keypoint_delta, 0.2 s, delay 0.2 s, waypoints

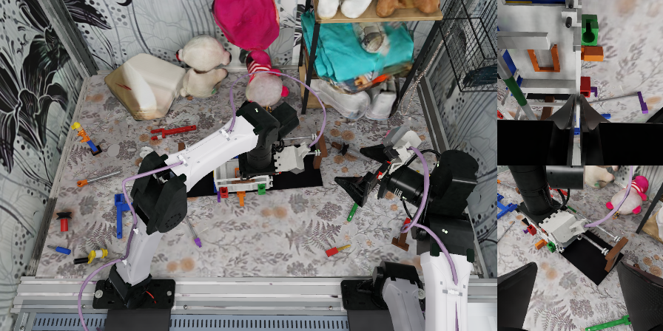R 196 671 372, -73 15 67, 67 -1 74, 89. L -35 844 437, 0 100 2, 7 2 -100, 4. Camera 963, -3 87 49, 100 3 0

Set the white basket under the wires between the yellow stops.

R501500500497500496502500504 L496500526496501505497501496
